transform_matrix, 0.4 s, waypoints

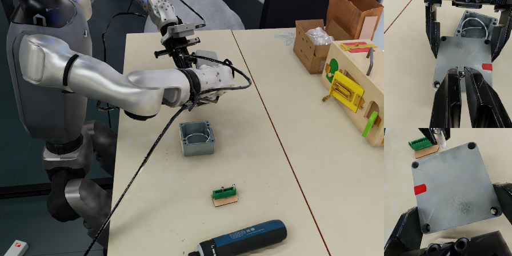R 285 11 75, -24 66 -71, 95 33 -2, 75. L 275 59 121, 32 -74 -59, -91 -42 3, 6. Camera 224 -698 580, 6 76 -65, 100 -8 1
right matrix: -0.218 0.945 -0.242 0.285 0.676 0.325 0.661 0.011 0.704 -0.020 -0.710 0.075; gripper: 0.075
left matrix: 0.262 -0.909 0.323 0.275 -0.524 -0.415 -0.744 0.059 0.810 0.025 -0.585 0.121; gripper: 0.006

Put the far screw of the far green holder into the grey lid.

right matrix: -0.218 0.945 -0.243 0.285 0.676 0.326 0.661 0.011 0.704 -0.020 -0.710 0.075; gripper: 0.060
left matrix: 0.245 -0.913 0.328 0.284 -0.517 -0.409 -0.752 0.050 0.820 0.015 -0.572 0.120; gripper: 0.002
